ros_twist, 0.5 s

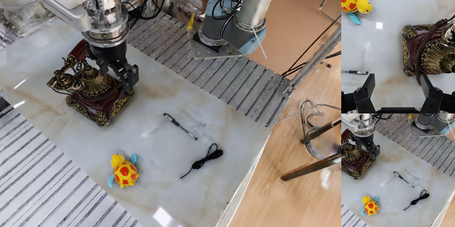R 543 -16 221, 1 -10 -100, 5 -99 10, 75. Camera 732 300 656, -40 -28 -87, -62 78 3

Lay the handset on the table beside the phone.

twist: {linear: {x: -0.011, y: -0.144, z: 0.059}, angular: {x: -1.14, y: -0.17, z: 0.28}}
gripper: {position: 0.074}
